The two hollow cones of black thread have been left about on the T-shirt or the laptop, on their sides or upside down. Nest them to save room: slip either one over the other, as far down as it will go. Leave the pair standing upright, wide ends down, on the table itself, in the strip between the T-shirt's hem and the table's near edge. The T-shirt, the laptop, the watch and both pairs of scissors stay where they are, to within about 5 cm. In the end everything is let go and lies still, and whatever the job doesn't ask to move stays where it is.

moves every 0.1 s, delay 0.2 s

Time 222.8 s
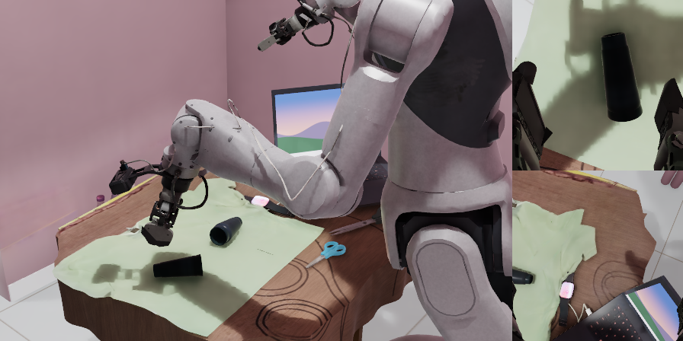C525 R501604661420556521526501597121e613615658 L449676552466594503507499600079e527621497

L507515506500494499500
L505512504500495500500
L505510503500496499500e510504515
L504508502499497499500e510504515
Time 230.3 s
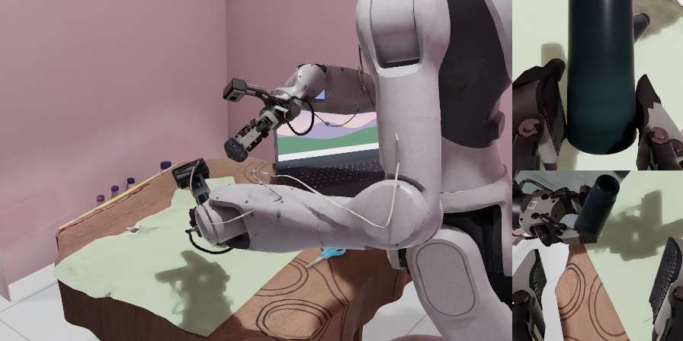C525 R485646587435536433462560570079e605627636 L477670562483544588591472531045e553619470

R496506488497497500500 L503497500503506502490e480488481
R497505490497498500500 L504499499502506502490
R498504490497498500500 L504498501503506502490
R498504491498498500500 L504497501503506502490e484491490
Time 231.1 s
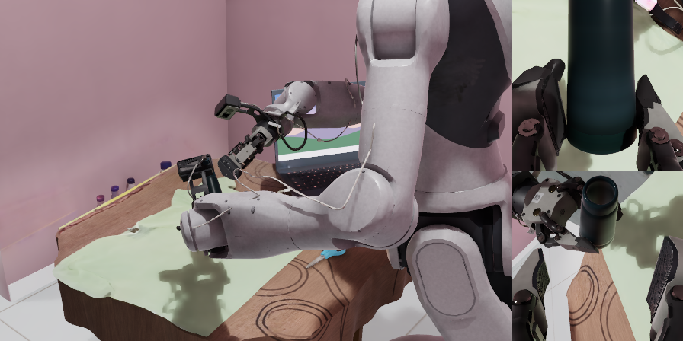C525 R483651578440530425456566561075e599628632 L479666563497533594597477511045e541613462

R498501495 L503498500502504501490e483488490
R498502494499499500500 L502499499501504501490
R499501495
L502500500
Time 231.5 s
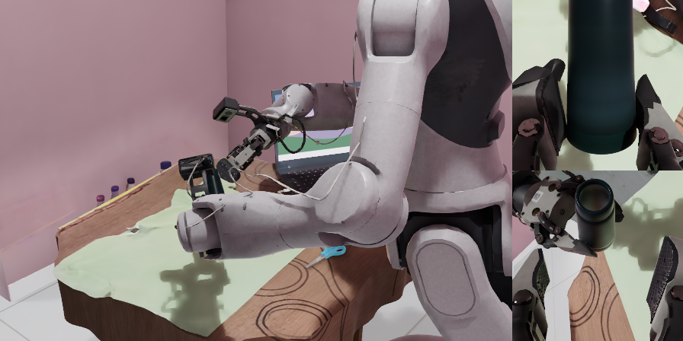C525 R482652576442529424455567560075e598628631 L480665563500531595598479507045e536610460

L502501500e494495496
L502501499e494495496
hold
hold
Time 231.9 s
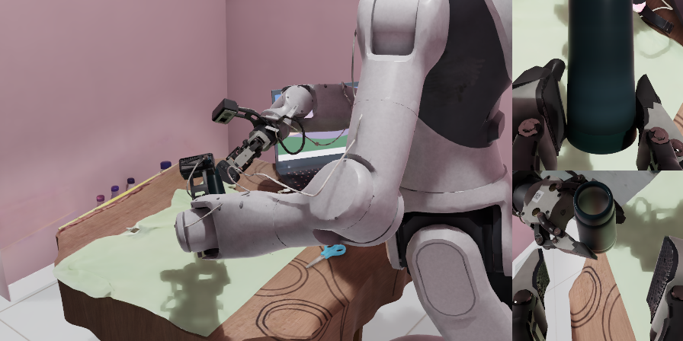C525 R482653575442528424455567559075e597628631 L480664563502531595598479505045e535609460

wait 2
R496502494
R492504487
R489504482
R488503482
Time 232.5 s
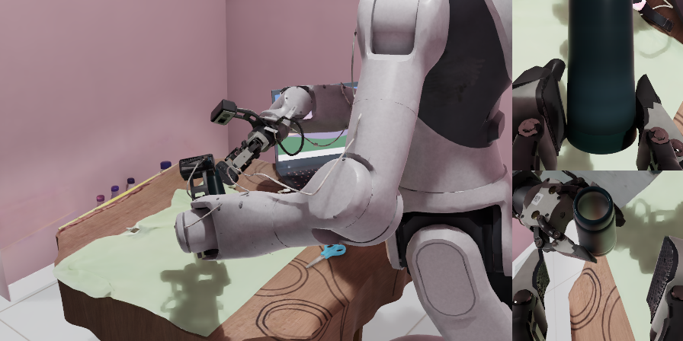C525 R481653574442528424455567559075e596628630 L480665563502531595598479505045e534609459

R489503484499499500500
R491503487
R493503490
R496501494
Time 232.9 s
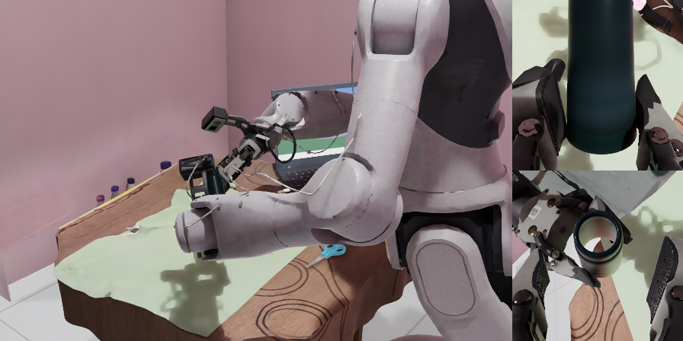C525 R477655567443528423454567558075e591628626 L480665563502531595598479505045e534609459

R497501495
R497501495
R497501495
R496501495
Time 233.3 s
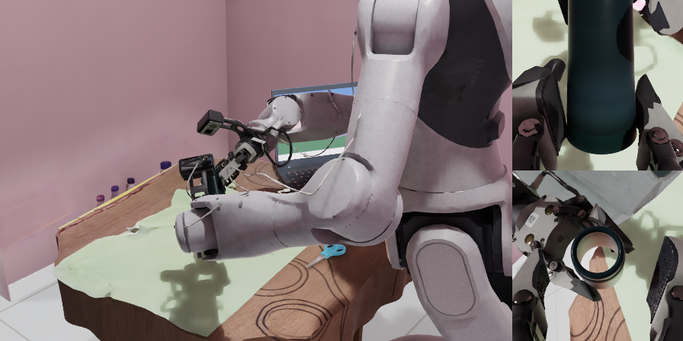C525 R475655564443527423454567558075e589628624 L480665563502531595598479505045e534609459

R496502495
R497501495
R498501497
R499500499500500499460
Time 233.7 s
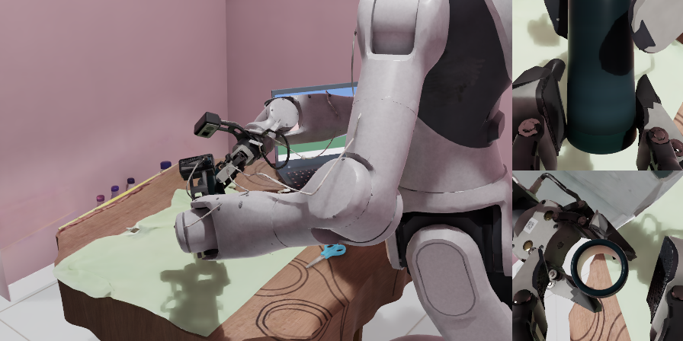C525 R473656562443527423454567558075e587627623 L480665563502531595598479505045e534609459

R500500500500500499460
R500500500500500500460
R500500500500500500475
R500500500500500500482
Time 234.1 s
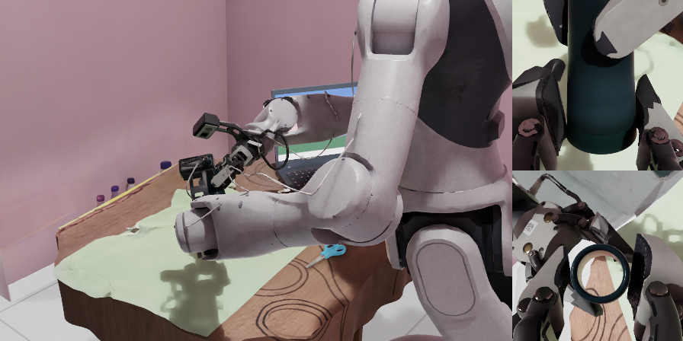C525 R473656562443528423455568558040e586627623 L480665563502531595598479505045e534609459

R500500500500500500482
R500500500500500500482
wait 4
L500500500500500500534
L500500500500500500534
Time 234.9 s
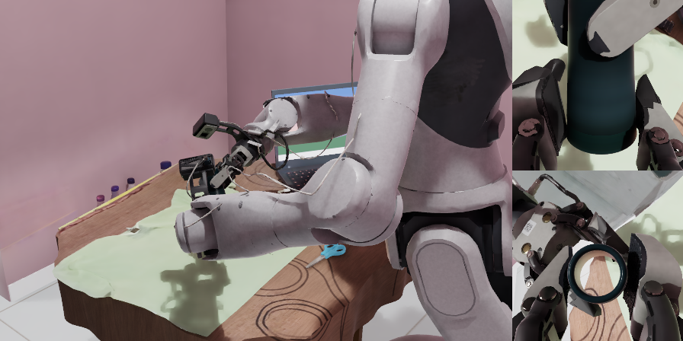C525 R473656562443528423455568558036e586627623 L480665563502531595598479505045e534609459

L500500500500500500525
L500500500500500500506
hold
hold
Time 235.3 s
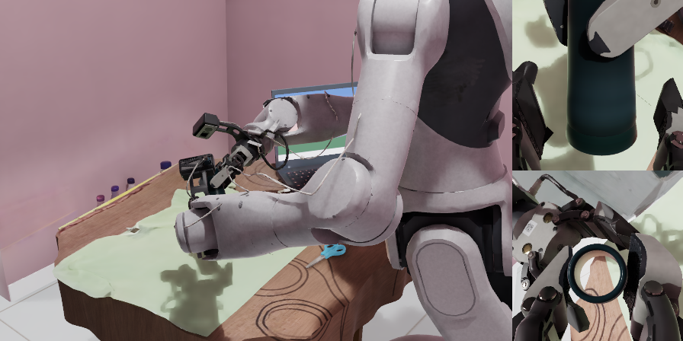C525 R473656562443528423455568558036e586627623 L480665563502531595598479505078e534608459

hold
R501500501 L501497491
R502499502 L501493482
R505500503501499501490 L501490473498502501500
R509502503502499501490 L503488470497504501500e489469474
R516507498506496503490 L502488474494505503500e484465476
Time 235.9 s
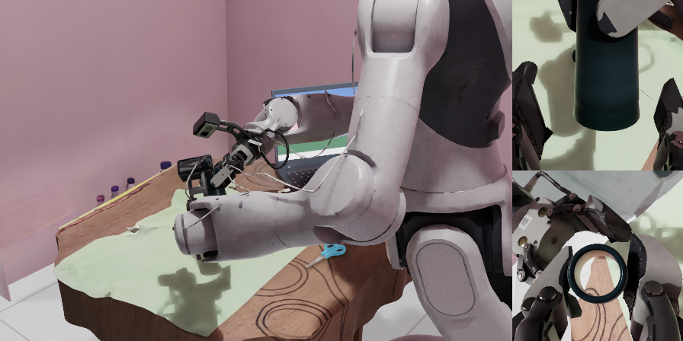C525 R473655562443528423454567558036e587627623 L480663558501532595598480506078e534605456

R522511493508494505490 L503493479489507504500
R527514488510492506490 L504493489488509505500
R530517484512491507490 L503494495488510505500
R522512487508494505490 L503494500493508503500e484483497
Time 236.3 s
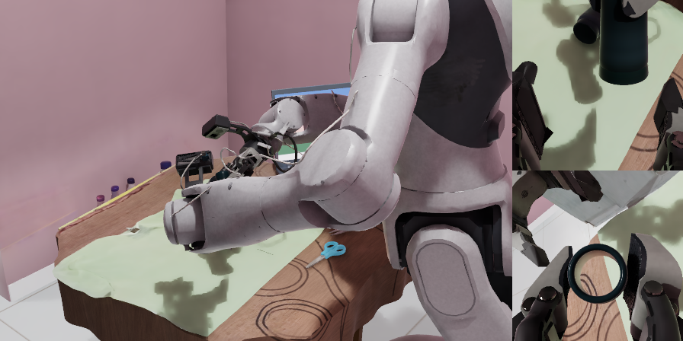C525 R480658561446532422447559561036e591628625 L479660548506543590599485500078e529594448

R522511487508494505490 L502496503493507503500e483486499
R526514486511492507490 L501500503489508504500
R524512486508493505490 L500498505492507504500
R523512487508493505490 L499501514493507503500
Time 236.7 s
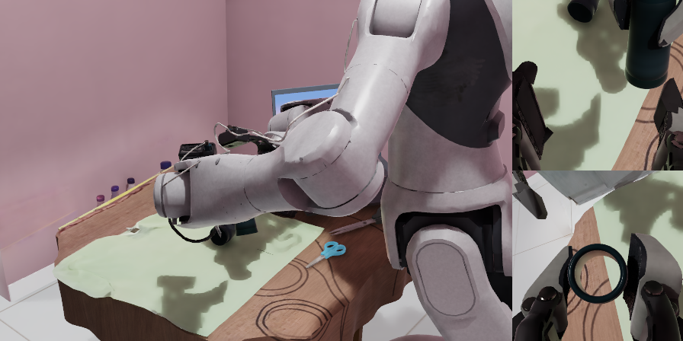C525 R489664555451539422436544563036e595629627 L479659547513556582599490491078e523589448

R526514485510491508490 L498508522491507503500
R523512486508493506490 L498504523495506503500e483506516
R521511488507494504490 L497506525496505502500e481507519
R521511488508494505490 L493512528494504502500
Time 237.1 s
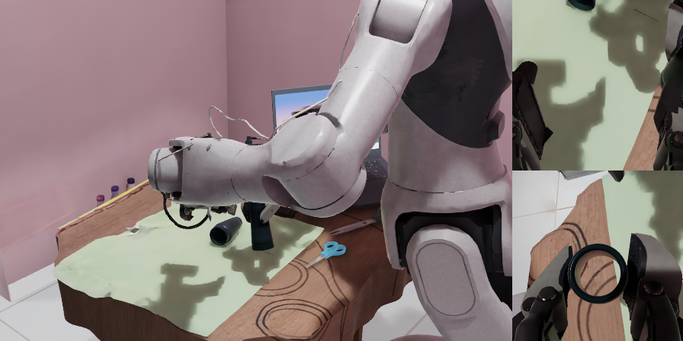C525 R498669549455546423426529560036e599629628 L478661553516566573598494484078e519592453

R523512487508493505490 L493512535495505502500
R516508491505495503490 L496507523497504501500
R515508491505496503490 L499509522497504502500
R518512490507495505490 L499515527495504502500e482505527
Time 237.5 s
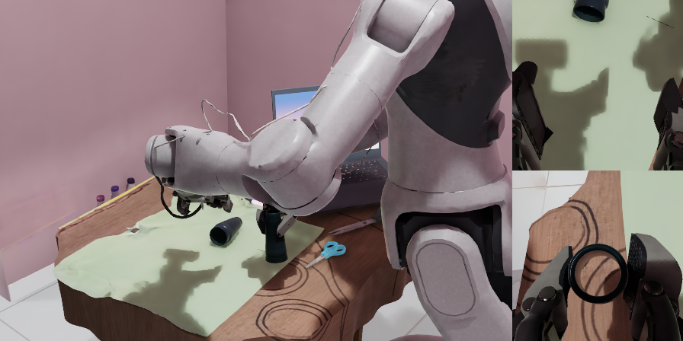C525 R506673545459552425419517556036e602629628 L476665563517572567598496479078e512597463

R523514487508493505490 L501516535494505502500e479505534
R516509491505495503490 L498510522495504502500
R511509493503497502490 L502511522496504502500
R510513494504497503490 L504518524494505502500
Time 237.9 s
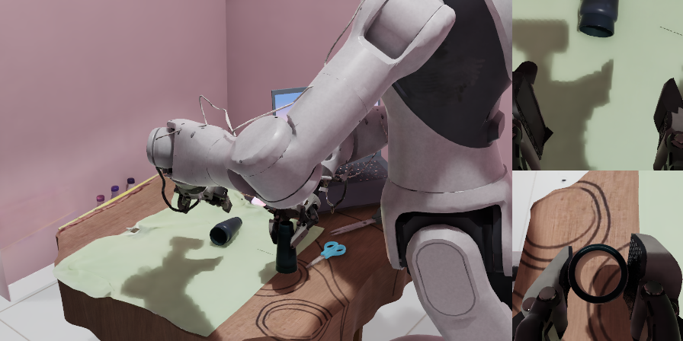C525 R512678541461557428415507552036e603629629 L475670574518577560596498474078e506600474

R514516493505496503490 L509519532494506502500
R510511495503498501490 L506511521496504502500e489498524
R506509497501499500490 L508511518496504501500e489496520
R503508498 L506514516494504502500
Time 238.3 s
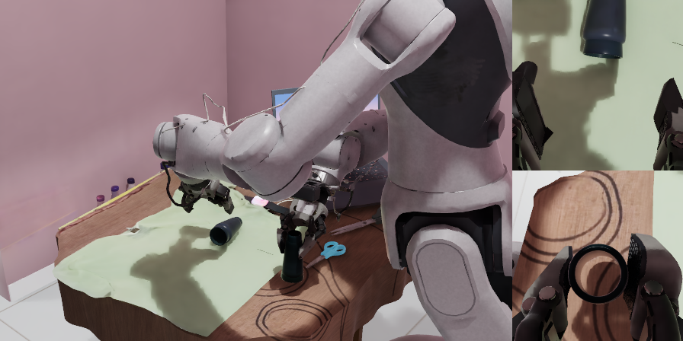C525 R516682538461559429412500548036e604629628 L476677584519582553595499469078e504603486

R503507498 L509513519495504502500
R502505498501499500490 L507510515497503502500
R502505498 L505508511497502501500
R501502498 L504507508497502501500e494495512
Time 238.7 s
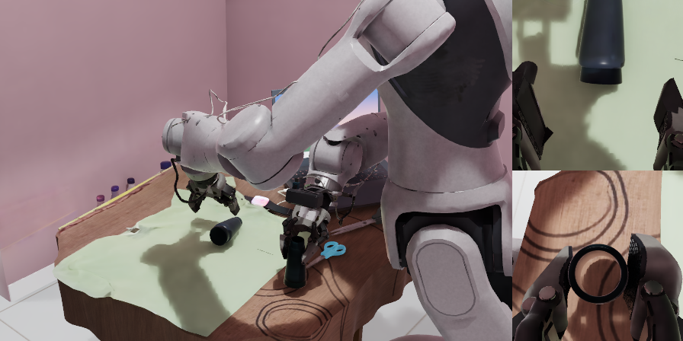C525 R517685538462560430412499547036e604629628 L479681590519586547593499464078e501602494

L504505508e493494510
L503504505498502501500
L504504505
L504504505
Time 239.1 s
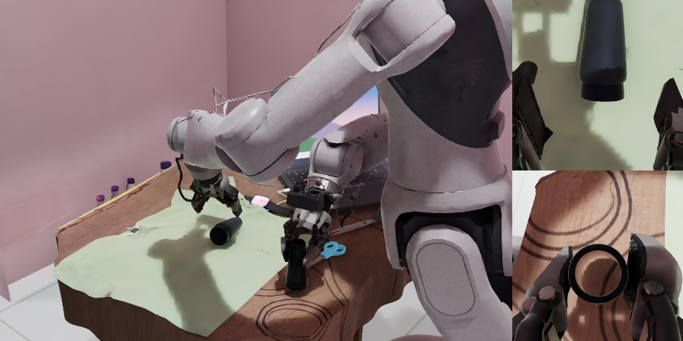C525 R517686538462561430412499547036e604630628 L480684593518588544593500462078e500601499

L503504505499501500500
L503504505498502500500e496495509
L503503504e495494506
hold
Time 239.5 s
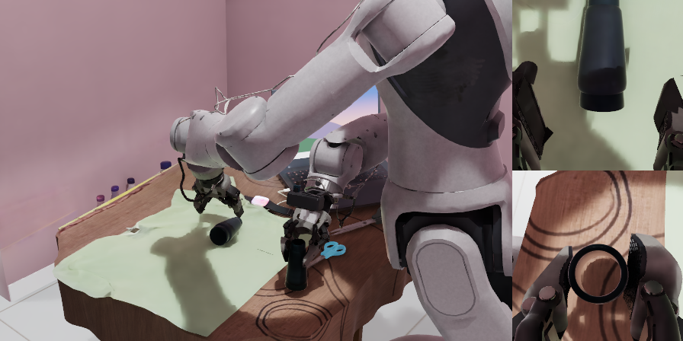C525 R517686537462560430412499547036e604630628 L481686595519589542592499461078e500602502

hold
hold
hold
R500503500
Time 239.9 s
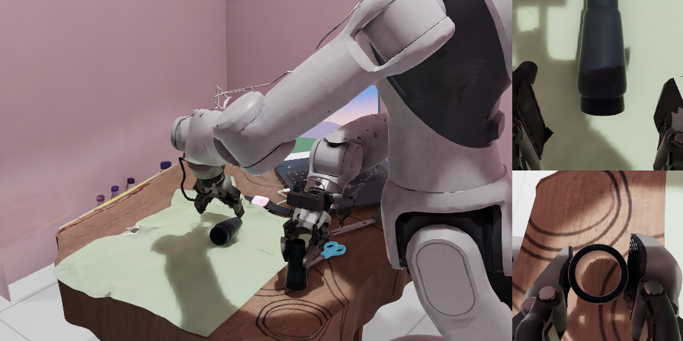C525 R517686537462560430412499547036e604630628 L481686596519589541592499460078e499600503

R500505500
R501506501
R500506500
R500507500
R500506500
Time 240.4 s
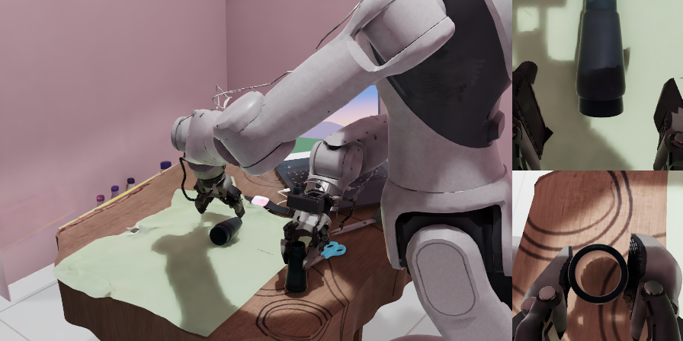C525 R517688537462560430412499547036e604630628 L482686596519589541592499460078e499600503

R500506501
R500506500
R500507500
R500506500
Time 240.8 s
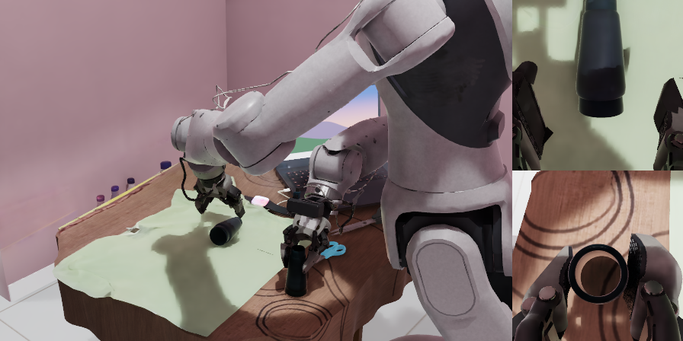C525 R517690537462560430412499547036e603630627 L482686596519589541592499460078e499600503

R501508501
R500500500500500500490
R500500500
hold
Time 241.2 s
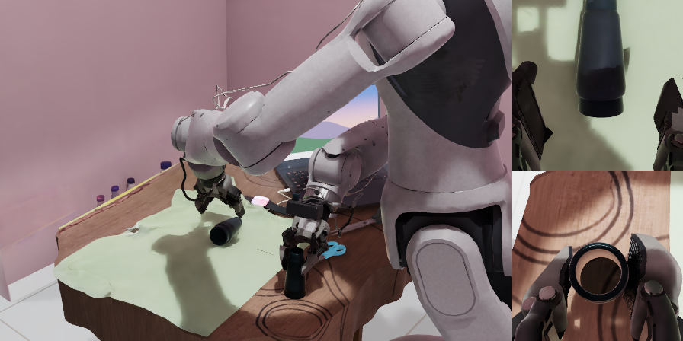C525 R517690537462559429412499547036e602630627 L482686596519589541592499460078e499600503

hold
hold
R500501500500500500536 L499506499
R500501500500500500536 L499513498501501500500
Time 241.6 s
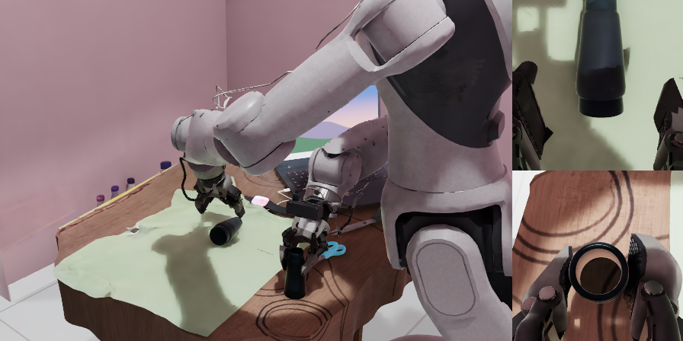C525 R517690537462559429412499547036e602630627 L482686596519589541592499460078e499600504

R500500500500500500527 L499523495500502500500
R500500500500500500509 L501530493499503500500
R503494505 L502530495
R505487510 L503527495
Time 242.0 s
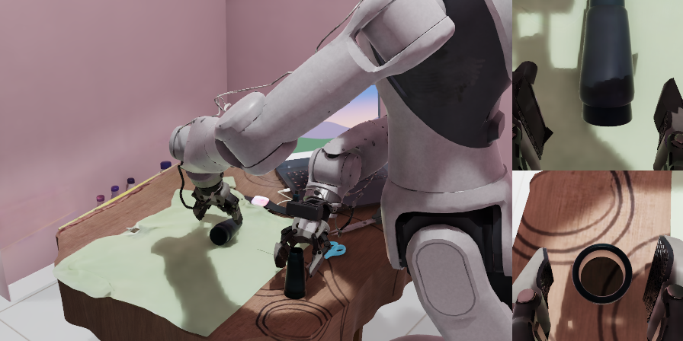C525 R517691537462559429412499547070e603630627 L480692596519589542591500459078e500601506

R508481518 L503518497
R511477523 L502511497
R510480521 L502506498e497496505
R510483524499501500500 L502503498e496495503
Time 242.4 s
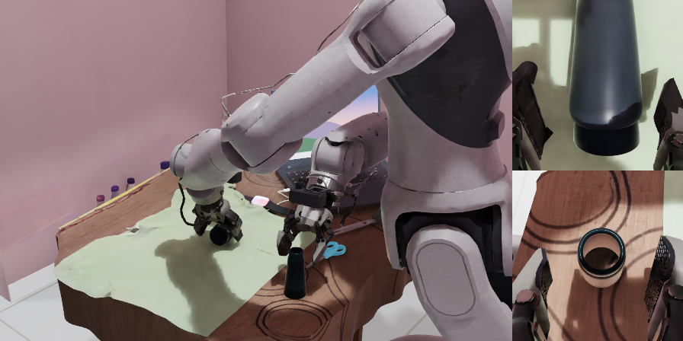C525 R519684541462559429411499547071e606629631 L480701595519589542591500458078e502603511

R511483528498501500500 L499501498
R511482532498502499500
R507490520
R506492519 L500500499500500500460
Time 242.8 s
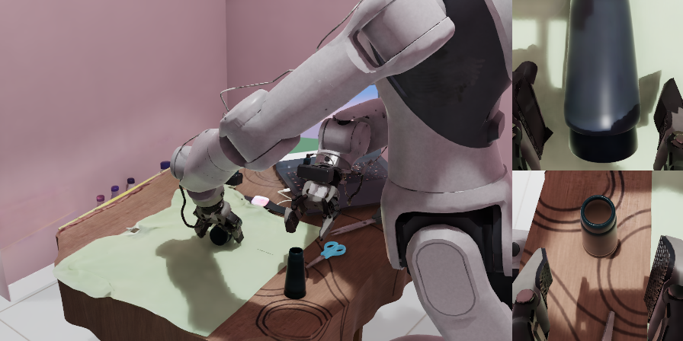C525 R523676550461557428412500548071e612626639 L481702595520589541591500458078e501602512

R508489521499501499500 L500500499500500500460
R506489524 L500500499500500500464
R507492519499501500500 L500500500500500500479e496495502
R505494515 L500500500500500500479e496494502
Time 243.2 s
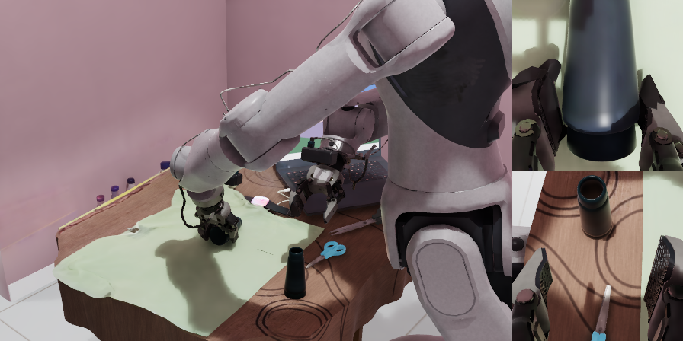C525 R525671558460556428413502549071e617622645 L481702594520589541591500458050e501602512

R504498509 L499500499499501500479
R503497508
R504496507499500499500
R503497508
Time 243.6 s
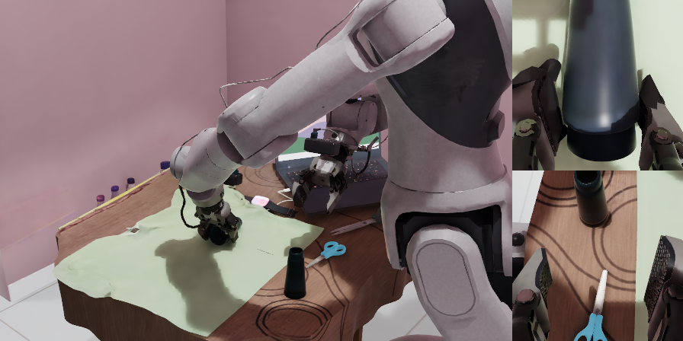C525 R527668563460556427413502550071e620620649 L481702594520589541591500458050e500601512

R502498507
R502497506
R502497506499501500500
R503498506
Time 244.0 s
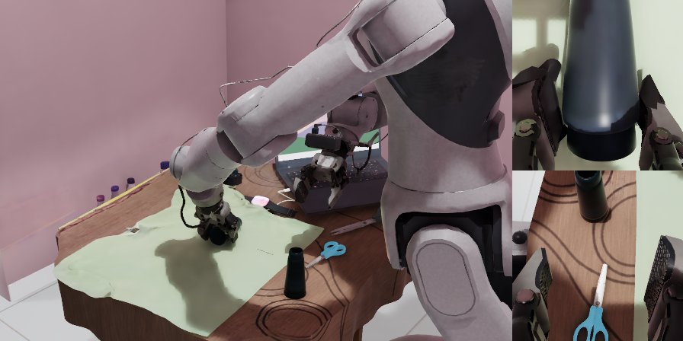C525 R528667566460556427413503550071e621618651 L481702594520589541591499458050e500601512

R503499505
R501499502 Le496496500
Le496496500
L498500499
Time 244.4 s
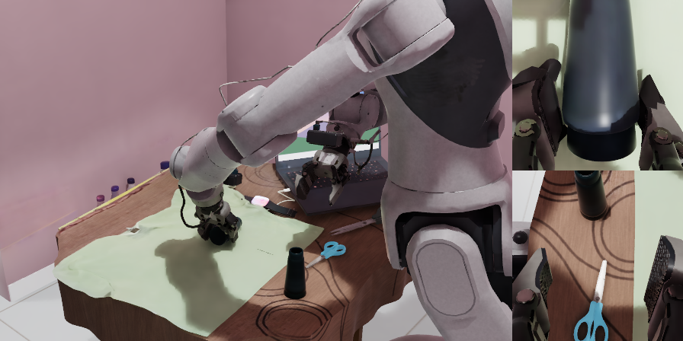C525 R528666567460555427414503550071e622617652 L481702594520589541591499457050e500601512

hold
hold
hold
hold
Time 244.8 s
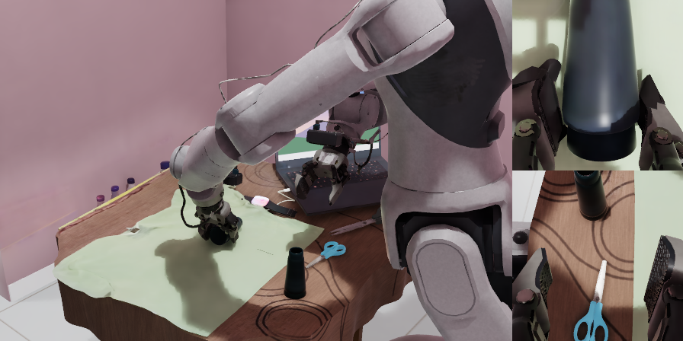C525 R528666567460555427414503550071e622617652 L481702594520589541590499457050e499600513

hold
hold
R497499499498501499500 L500494499501499500490
R493497498495503499500 L500487498
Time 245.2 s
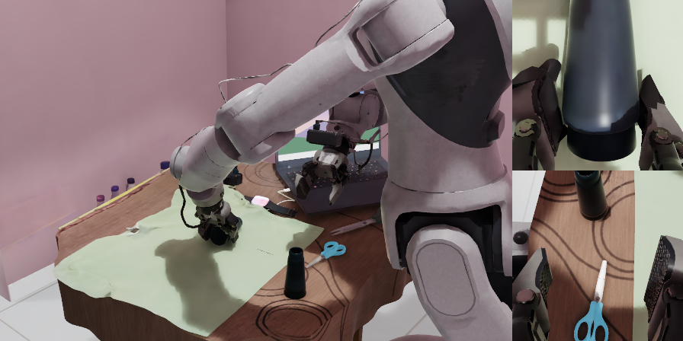C525 R528666567460555427414503550071e622617652 L481702594520589541590499457050e499599512

R486495496491506499500 L499477491504498500490
R481493495489507497500 L499470486508497500490
R488496497493504498500 L499481487505498500490
R486495497493505499500 L502484484506497499490
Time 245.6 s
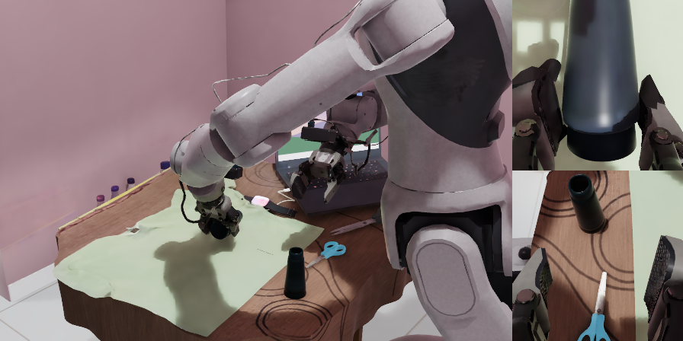C525 R525664566457549424417510554071e622618651 L481695592519587545591501459050e497598504

R483493495490507498500 L504478481510496499490
R482493494489507498500 L500478472510495499490
R482493494489507498500 L501479473511495499490
R481493495489507497500 L501479472512495499490
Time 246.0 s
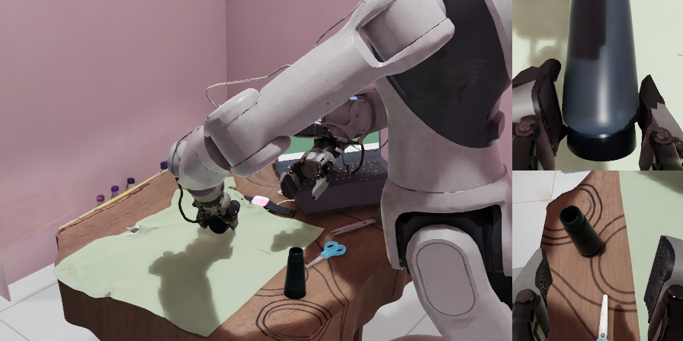C525 R519662565451540422422520559071e620620648 L481687584517581556593504465050e497594488

R482493494489507497500 L501480469512495499490
R481493494489507498500 L501479470512495499490
R482492494489507498500 L502479470511495499490
R481492495489507498500 L501479470511495499490
